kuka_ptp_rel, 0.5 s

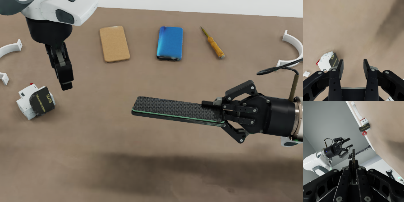R joints 16 14 -9 -140 103 93 -33, 450 -82 144, 9 100 1, -51 6 -86, 9. L joints -20 -2 -4 -120 -2 116 43, 487 215 168, -7 -1 -100, -89 -45 7, 45. Camera 9 4 717, 62 4 -79, 7 -100 1

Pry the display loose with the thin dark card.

R: PTP_REL {A1 -0.55, A2 0.30, A3 0.59, A4 0.05, A5 0.33, A6 -0.40, A7 15.62}
R: GRIP(0.1)
L: PTP_REL {A1 3.19, A2 1.79, A3 2.99, A4 -0.31, A5 -0.61, A6 1.16, A7 -0.74}
L: GRIP(34.1)
